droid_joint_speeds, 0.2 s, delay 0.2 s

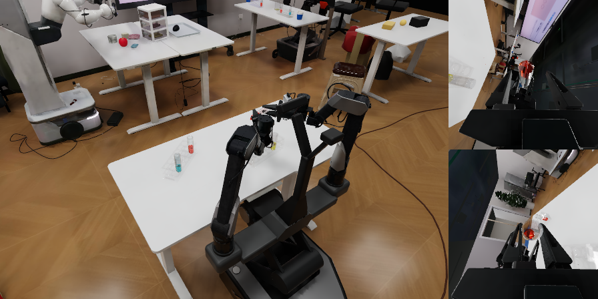R joints 27 87 -29 -60 9 71, 340 -136 264, 80 59 -2, 16 -26 -95, 29. L joints -62 113 -58 -56 34 -107, 322 -67 254, 88 -48 -2, 17 26 95, 65. Camera -539 693 995, 64 -43 -64, -56 -83 0

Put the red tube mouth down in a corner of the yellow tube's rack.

[0.00, 0.00, 0.00, 0.00, 0.00, 0.01, 1.00, 0.01, 0.00, 0.01, -0.01, 0.00, 0.00, 0.33]
